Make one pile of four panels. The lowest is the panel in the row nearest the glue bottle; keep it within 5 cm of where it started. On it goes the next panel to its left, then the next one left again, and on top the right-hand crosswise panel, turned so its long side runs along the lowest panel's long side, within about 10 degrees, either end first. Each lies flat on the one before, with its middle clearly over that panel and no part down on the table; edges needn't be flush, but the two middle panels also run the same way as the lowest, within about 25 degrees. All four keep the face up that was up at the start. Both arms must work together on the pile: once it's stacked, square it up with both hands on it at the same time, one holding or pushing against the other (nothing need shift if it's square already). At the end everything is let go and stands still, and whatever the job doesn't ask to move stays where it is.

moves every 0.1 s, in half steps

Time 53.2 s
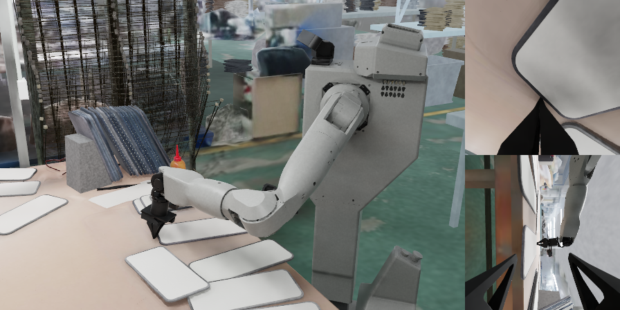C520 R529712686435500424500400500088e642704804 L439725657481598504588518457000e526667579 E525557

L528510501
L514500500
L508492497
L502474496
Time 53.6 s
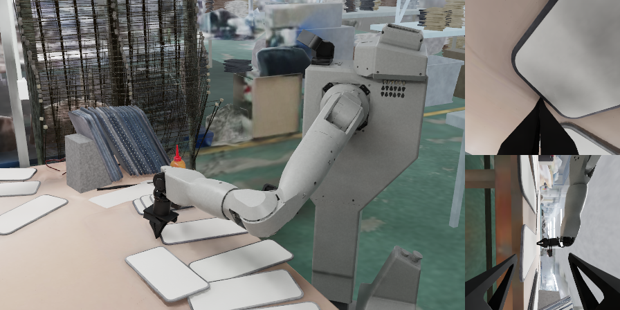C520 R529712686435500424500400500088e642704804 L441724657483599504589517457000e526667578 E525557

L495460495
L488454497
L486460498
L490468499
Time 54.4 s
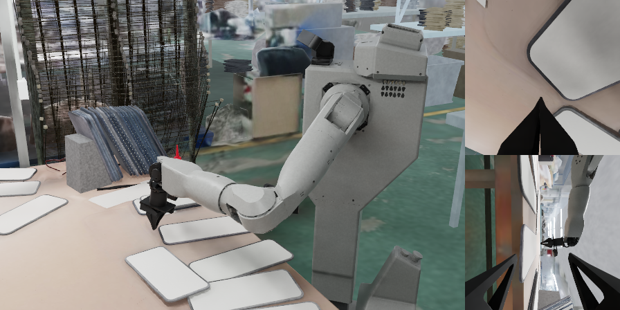C520 R529712686435500424500400500088e642704804 L438716656484599503589516457000e524664578 E525557

L494476497e493478495
L496482498e493476493
L494484497
L494486499
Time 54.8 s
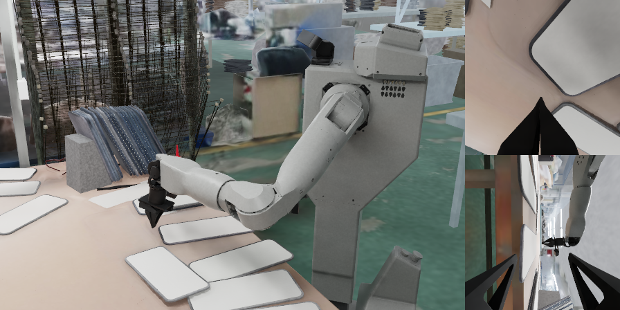C520 R529712687435500424500400500088e642704804 L438714655484599503589515457000e523661577 E525557

L498490502
L498492502
L498492502
L500492502
L500494500
L500494502
L500494502
L500494500
L500496500
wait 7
R496500500
R494504497
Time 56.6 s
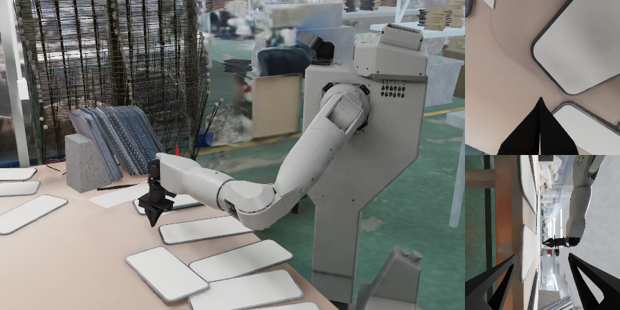C520 R529712687435500424500400500088e642704804 L437713656484599503589516457000e523661577 E525557

R487518494500502500460
R477534491500502500460 L500496500
R469544486500500500460
R466544484500500500476
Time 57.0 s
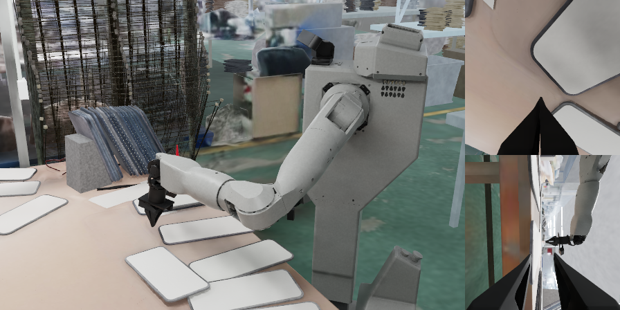C520 R524719686434500425500400500035e639706801 L437713656484599504589516457000e523661577 E525557

R466532482500498500492
R470518482 Le497484496
R472504484 Le497482496
R475496489 L496492498
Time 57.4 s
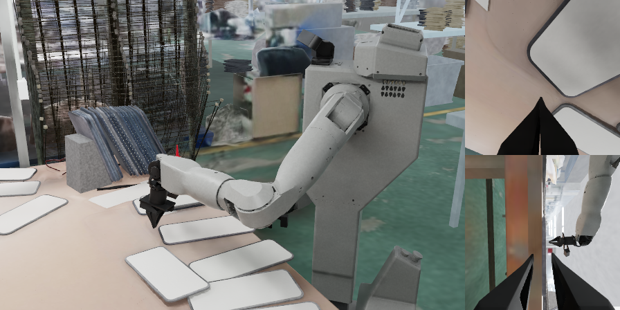C520 R519724684434500425500400500030e635709797 L438714656485599503589515456000e522660577 E525557

R485494490 L492488497
R493494493 L498496500
R497498496500500500469
R498498498500500500469
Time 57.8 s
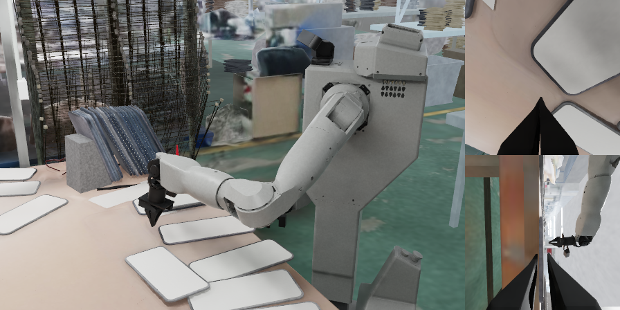C520 R517723683434499425501400500017e634709796 L437713656484599504589516456000e522660577 E525557

R500496496500498500483
R500496496500498500494 L500496500
R500496498500498500494
R498494498500500500494
R504492498 L497498506
R508492501 L493496511500502500500
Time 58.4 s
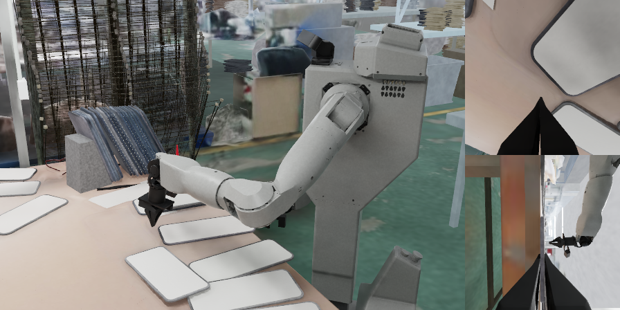C520 R517723683434500425500400500006e633710796 L437713656484599503589516456000e522660577 E525557

R510482503 L480496536502510500500
R512468503 L467494558502516500500
R510474503 L474494551502514502500
R506470503 L473492555502514502500
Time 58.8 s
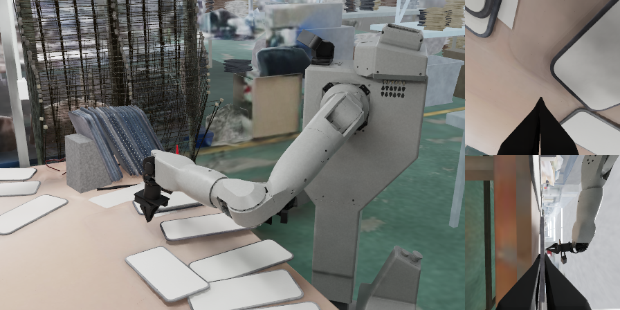C520 R519719682435500424500400500006e634709797 L432713665484599506585517450000e517663584 E525557

R502464502 L469494557500516502500
R500454502 L458494561500518502500e457500555
R499458510 L463490576504520500500e457498559
R498468516 L459486574504520500500
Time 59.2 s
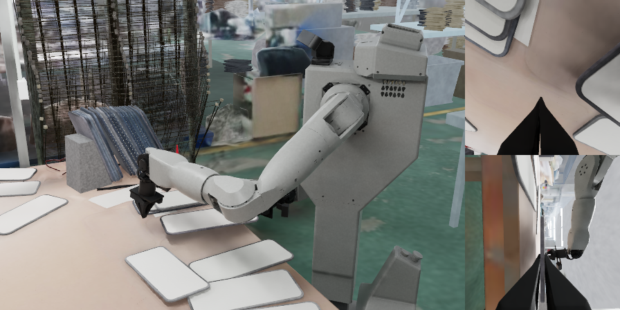C520 R519713682435500424500400500006e634708798 L427714674485599507579516441000e511664592 E525557

R497474522 L455486569504518502500
R493482537500498500494 L459490572502518502500
R490488553 L463494574502520502500
R488494565 L463494572502520502500
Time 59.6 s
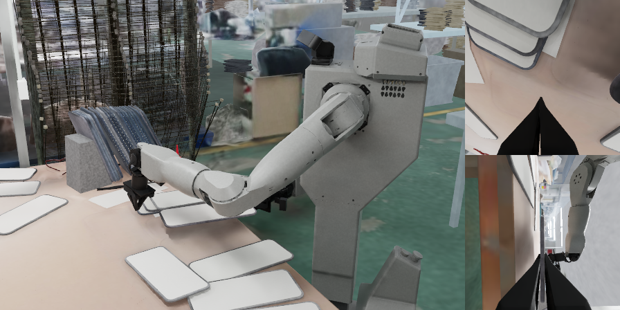C520 R518710691435500424500400501006e635705804 L418713688485598512570519431000e504665606 E525557

R487498573 L461490572502518502500
R491496573502496502494 L459490570502518502500
R489496575 L461492572502520502500
R486496579e509464543 L466492566502518502500
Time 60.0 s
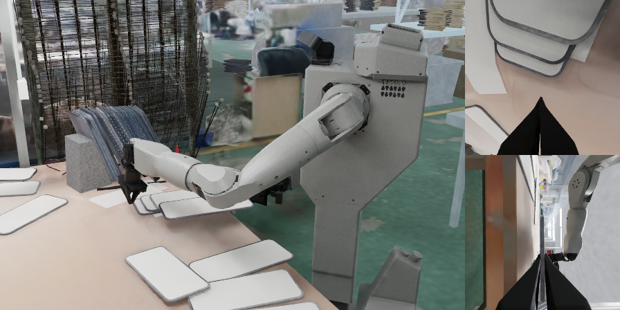C520 R515709704436499423501400500006e636699813 L410712700486598515561520423000e498664619 E525557

R486498579500498500494 L469494559500514502500
R491500575 L471494553500514502500
R493504576 L482502536500510500500
R491502577502498498494 L491510523
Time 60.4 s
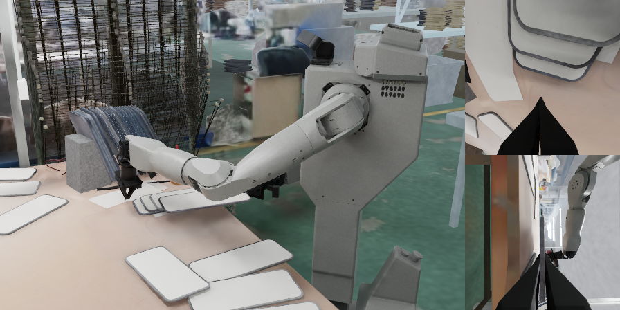C520 R513710718438499422500400501006e637693820 L406712710487598517555522419000e495663629 E525557

R486496579 L497516512500504500500
R486496579502498500494 L496522502
R487498579 L498522500
R487498577502498500494 L502524498
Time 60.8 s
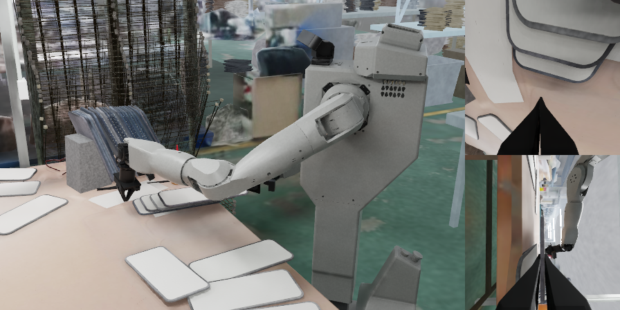C520 R511710731439499421500400501006e638687826 L404715710486598517554522419000e495664630 E525557

R492496549 L504518500
R493498541 L506512501
R495500542500498500494 L502504500
R493498541 L502502500
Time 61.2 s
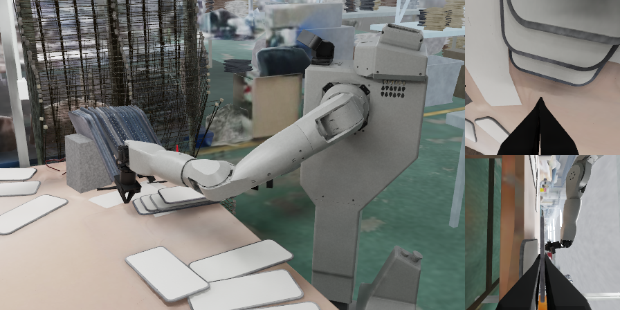C520 R510710741440500420500400500006e638683830 L405717710487598517554522419000e495664630 E525557

R491498541
R492498535
R497498522
R498498516
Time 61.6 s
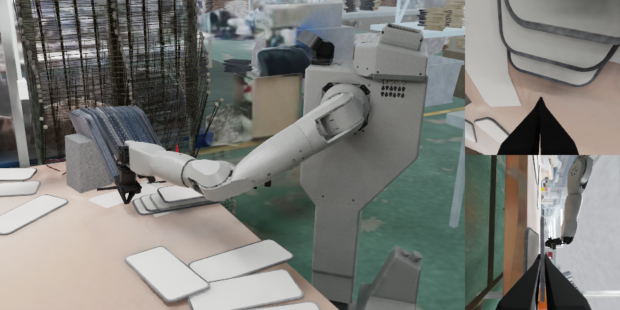C520 R509712746440501420500400499006e637681831 L405718710487598517554521419000e495665630 E525557

R496498514
R496500516498498502494
R496502518
R496502516
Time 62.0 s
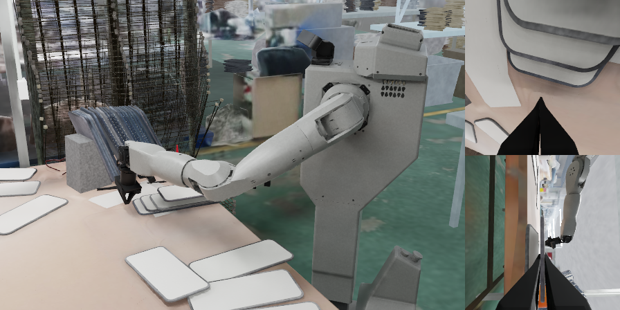C520 R508713749440499420500400501006e637681832 L405718710487598517554521418000e495665631 E525557

R497500510
R499496506
R500494504
R500494502
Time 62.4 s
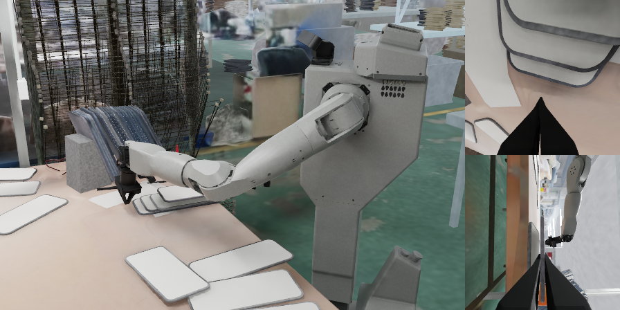C520 R508714750440499420500400501006e637681832 L405718710487598517554521418000e495665631 E525557

R498494502
R498494502
R500494502
R500496502
hold
hold
R500496500
hold
hold
R500496498
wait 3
R500498502
R500498504
R499506506
R499512506500502500494
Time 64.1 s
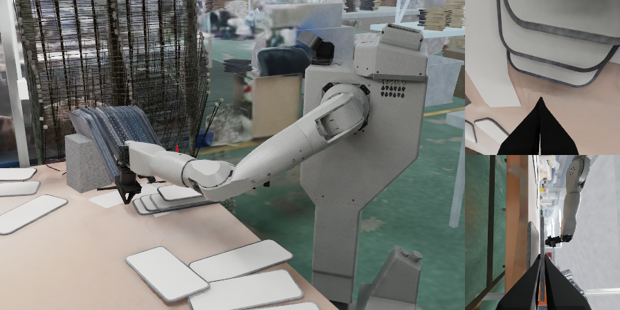C520 R508714751440499420501400501006e637681832 L405718710487598517554521418000e495665631 E525557

R500518504
R502522500
R502516496500500498516
R503512494500500498516
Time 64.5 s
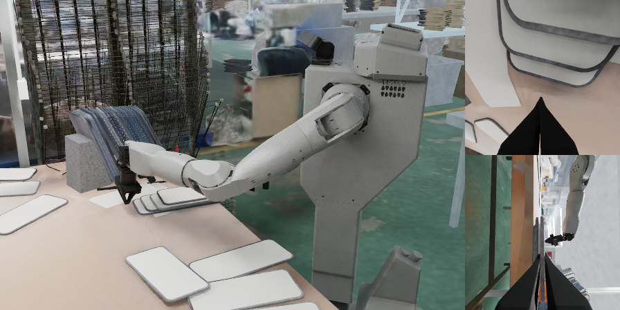C520 R507717752439500420501400500013e637682831 L405718710487598517554521418000e495665631 E525557

R502504496500500498514
R502502498
R504502498
R504502498
R518502504
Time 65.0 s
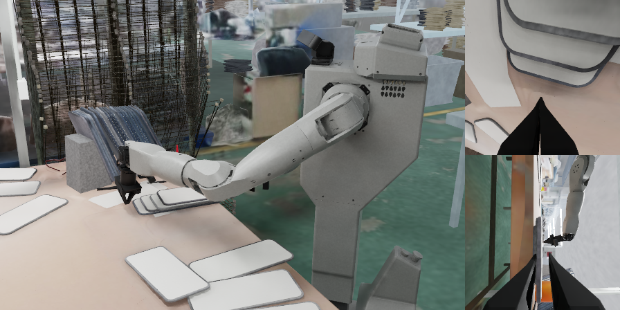C520 R507717752440499420501400500021e637682831 L405718710487598517554521418000e495665631 E525557

R531502508
R539502513
R532502516
R527500513
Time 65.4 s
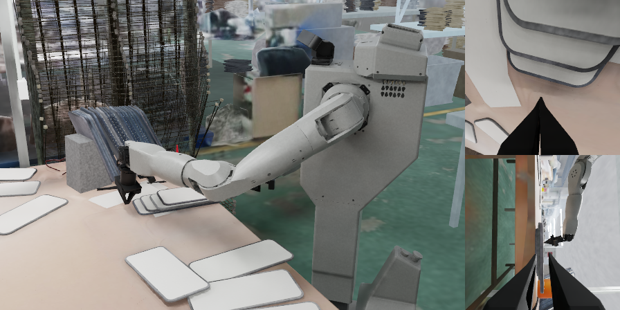C520 R514718753440500420500400501021e641678833 L405718710487598517554521418000e495665631 E525557

R519498508
R511498505496502498500
R507496505491504493500
R506496503480506485500
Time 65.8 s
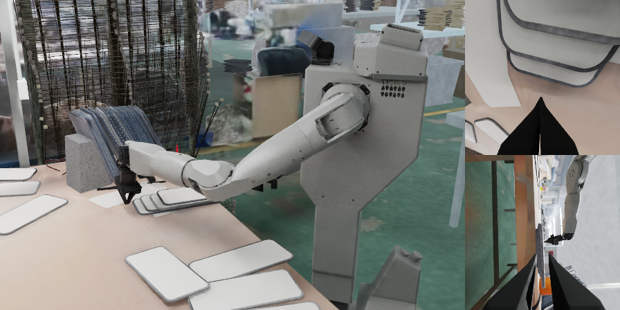C520 R516718754438498421497400506021e643677834 L405718710487598517554521418000e495665631 E525557

R504498500474508481500
R504500498471510476500
R504500497471510474500
R505498495469510476500
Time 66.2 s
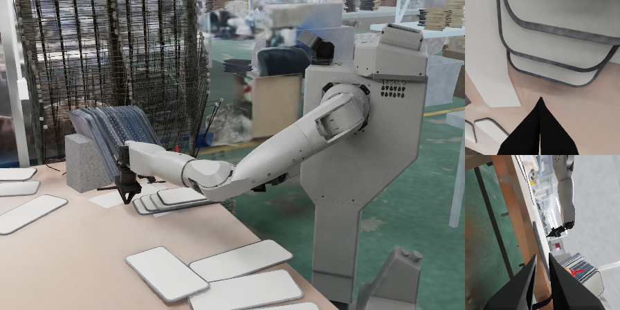C520 R516718755432493427482405526021e645677833 L405718710487598517554521418000e495665631 E525557

R505496493469510476500
R505500495469508476500
R507498495469508476500
R507498495469510476500
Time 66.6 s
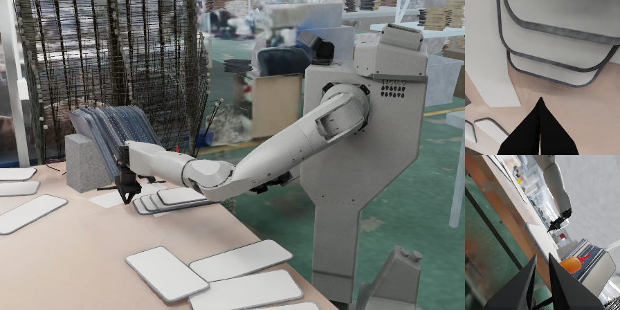C520 R516717756425489435471417548021e647678831 L405718710487598517554521418000e495665631 E525557

R507500493469510474500
R507502493467508474500
R505500495469510476500e518504488
R505498495469510476500e518504488
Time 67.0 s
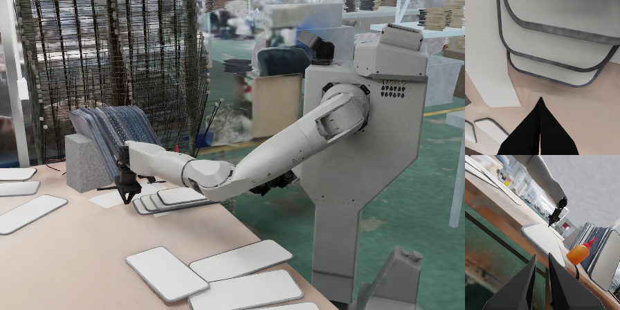C520 R516718755419488443462437567021e649679830 L405718710487598517554521418000e495665631 E525557

R507500493469510474500
R505500495469510474540
R504498498469510476540
R504498497469510476540
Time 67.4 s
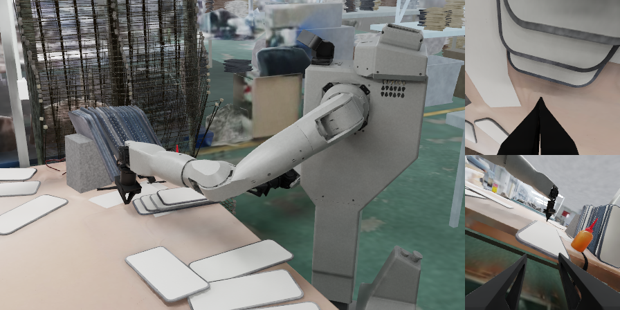C520 R516717755413490452459461582059e651679829 L405718710487598517554521418000e495665631 E525557

R507500495469510474521
R507500493469508474510
R507500495471508476500
R505500495472508479500
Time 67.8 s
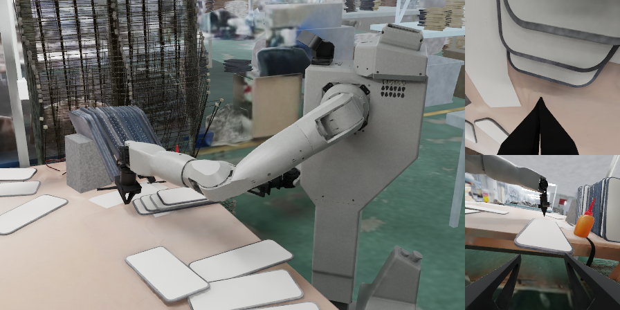C520 R517718755409495460461487591074e653679828 L405718710487598517554521418000e495665631 E525557

R505500495476508481500
R505498495485504488500
R504498497493502493500
hold
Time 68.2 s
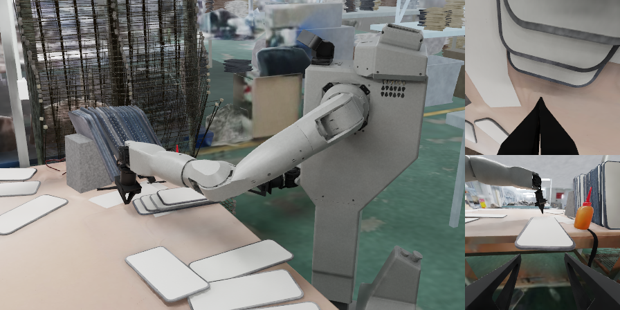C520 R517718754407498463463499593074e654679828 L405718710487598517554521418000e495665631 E525557

hold
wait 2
R498498500 L500498502
R496498500 L500500502
R485498494 L504506502
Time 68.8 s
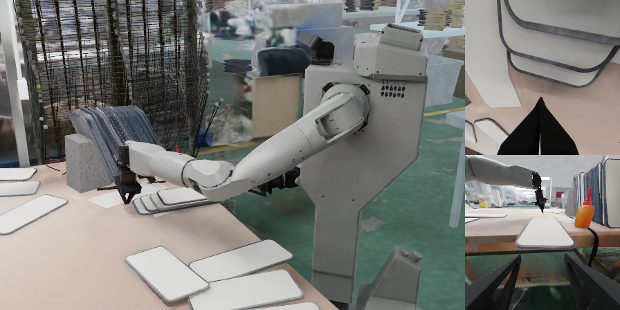C520 R517718754407499463463499593074e654680828 L405718710487598517554522418000e495665631 E525557

R475498491 L506512503
R463494488 L509518505
R459496487 L511520505
R459496485 L513514508
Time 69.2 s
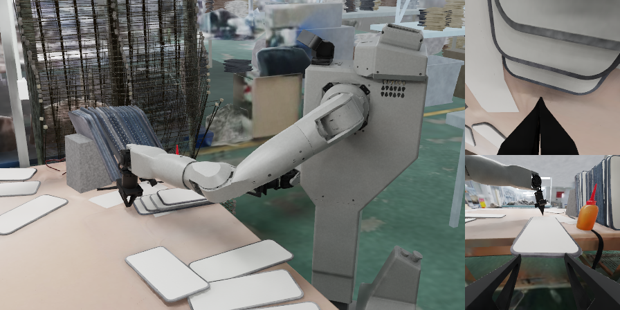C520 R511718752407499463463499593074e650684825 L407722711487598517553521418000e496666631 E525557

R458496483 L513508506
R458496483 L513500508
R458496485 L513498506
R458496485 L513498506
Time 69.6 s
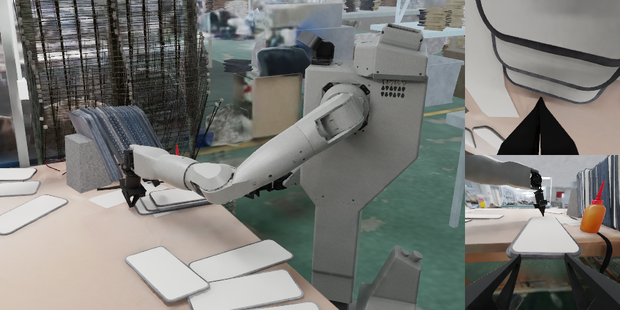C520 R505719749407499463463499593074e646689822 L409722713487598517553522418000e497667631 E525557

R458496485 L516498504
R458498483 L510498499
R460498483 L508498499
R473498489 L504498497
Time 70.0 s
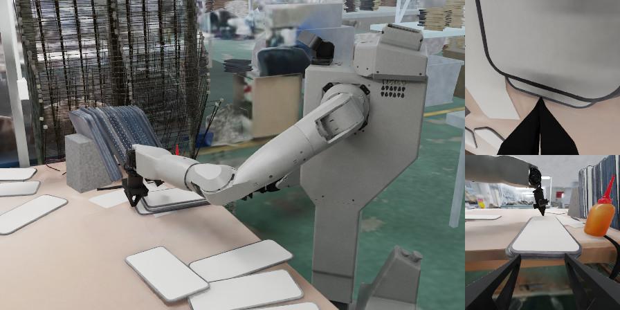C520 R497719747407499463463499593074e641694818 L411722714487597518553522418000e497668630 E525557

R477498491 L502498496
R477498491 L502498496
R475500491 L500498496
R483500494e492512483
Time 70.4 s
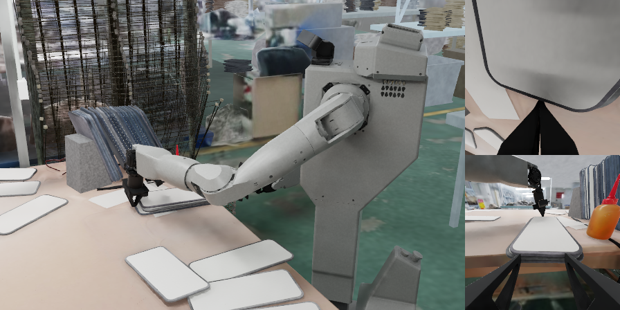C520 R493719745407498463463500593074e637697815 L411722714486598517553522418000e497668630 E525557

R487500494e494510485
R487502492
R485502494 L504498500
R483502494 L502496502
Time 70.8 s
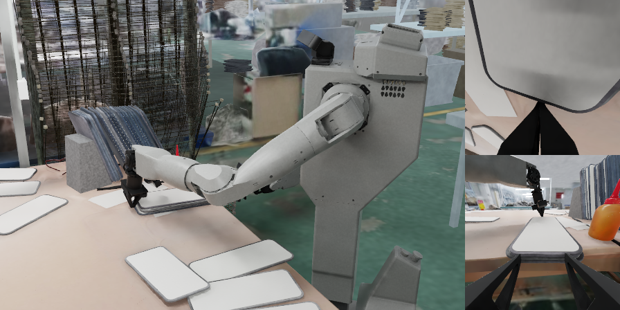C520 R491719744407498463463500593074e636699813 L410722712486598516554521419000e497668629 E525557

R486500496 L505496507
R488500497 L507498509
R488502497 L509498511
R490500497 L509496511
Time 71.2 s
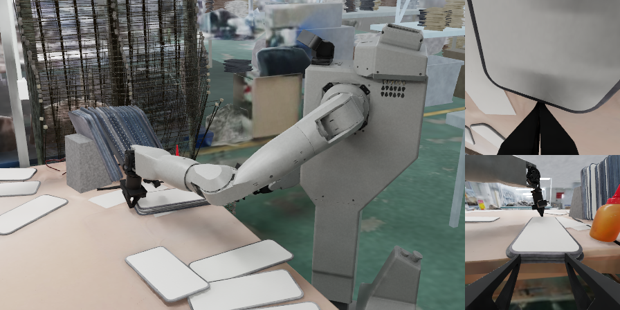C520 R490719743407498463463500593074e635699813 L409722711485598515555521419000e497668629 E525557

R492500499 L509496511
R494500499 L510498513
R494500499 L510498513
R494500499 L510496513
R494500499 L510498513
R494502499 L511498511
R494500499 L510498513
R494500499 L510498513
R494500499 L510498513
R494500499 L510498513
R494500499 L510498513
R494500499 L510496513
R494500499 L507498511
R494500499 L503498510
R494500499 L491496505
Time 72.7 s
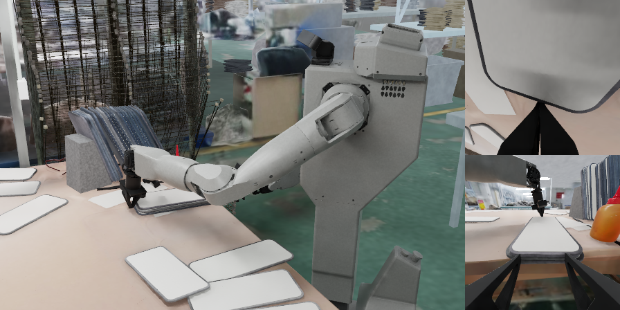C520 R489719743407498463463500593074e635699813 L409722711485598515555521419000e497667629 E525557

R498500502 L480494500
R513498508 L476476497
R529496513 L475460493
R542494517 L477442491
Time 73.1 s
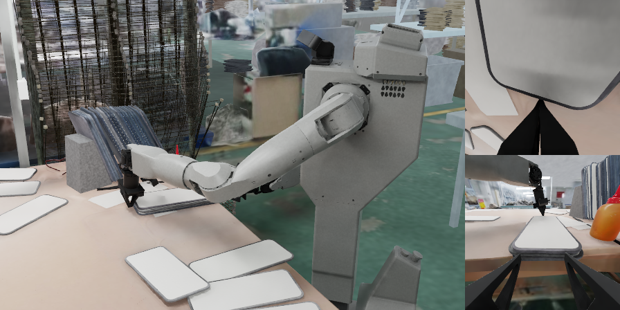C520 R492720744407499462462500593074e637698814 L407720711488598516553520418000e496666631 E525557

R544492519 L481436492
R538490517 L485440492
R529490513 L489454493
R523490511 L487464488
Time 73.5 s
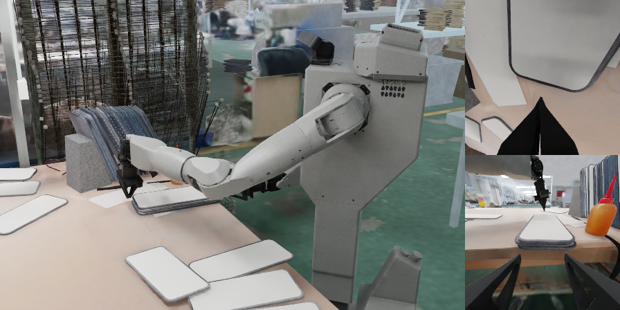C520 R498719746407500462462499593074e642694817 L407713713488598517552521417000e494663631 E525557

R517490510 L487468488
R515490508 L487468490
R513492508 L487468492
R513492508 L487470490
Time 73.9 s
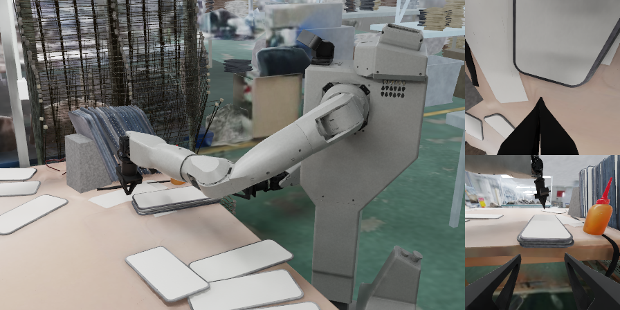C520 R501719747407500462462499593074e644692819 L407709712488598517553521417000e494662631 E525557

R511492507 L489472491
R507492505 L489476491
R505492505 L489478491
R504492502 L487482490
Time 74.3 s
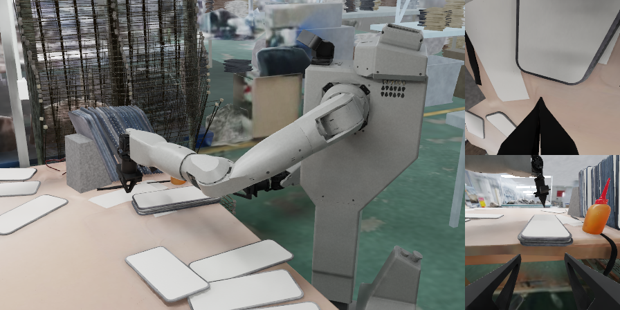C520 R502719748407500462462499593074e645691820 L407707712488598517553521417000e494661630 E525557

R502490502 L489484491
R502492504 L489486491
R502492504 L487486490
R502494502 L489488491
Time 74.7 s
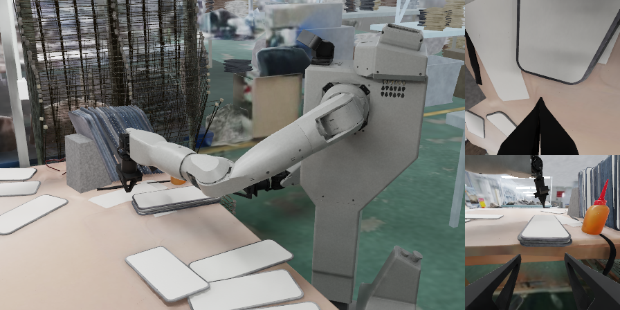C520 R502718748407500463463499593074e645691820 L407707712488598517553521417000e493661630 E525557

R500496500 L489488491
R500496500 L491488493
R500496500 L493492495
R500496500 L496494498
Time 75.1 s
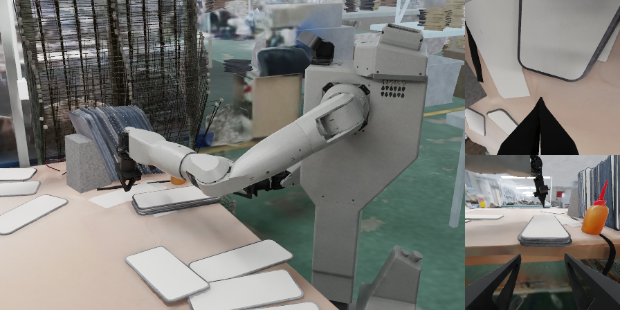C520 R502718748407499463463499593074e645691820 L406705712487598517553521418000e493661630 E525557

hold
hold
hold
hold
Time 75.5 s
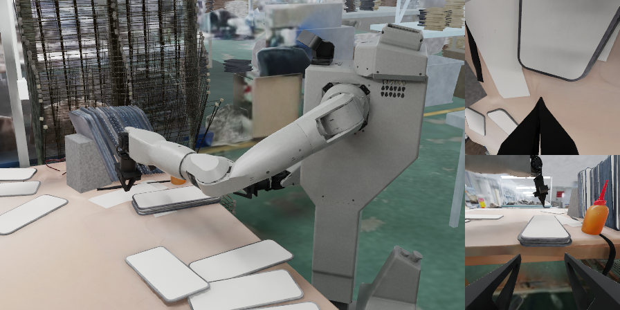C520 R502718748407499463463499593074e645691820 L406705712487598517553521418000e493661630 E525557

hold
hold
hold
hold
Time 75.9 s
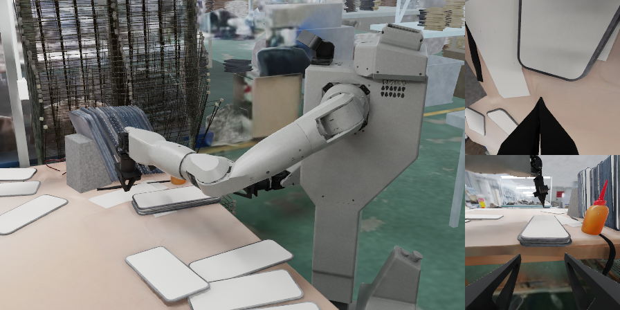C520 R502718748407499463463499593074e645691820 L406705711487598517553521418000e493661630 E525557

hold
hold
hold
hold
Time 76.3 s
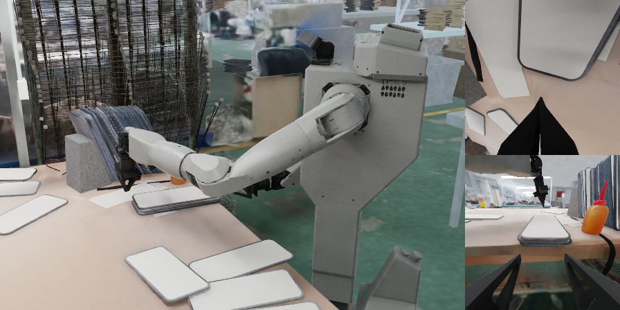C520 R502718748407499463463499593074e645691820 L406705711487598517553521418000e493661630 E525557

hold
hold
hold
R500496500
done
